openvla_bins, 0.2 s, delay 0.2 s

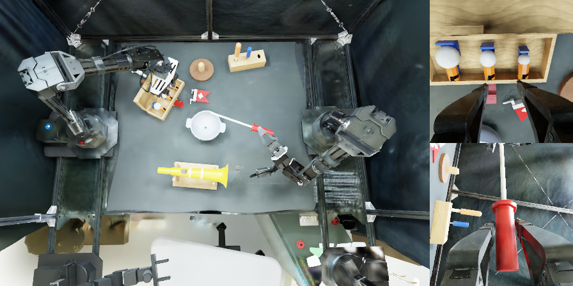R 157 -45 923, -67 -74 5, -12 4 -99, 21. L -178 -213 1060, 0 24 97, 44 -87 22, 34. Camera 1058, 1 -21 -98

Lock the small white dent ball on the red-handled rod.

128 128 128 128 128 128 0 130 124 129 128 127 128 144
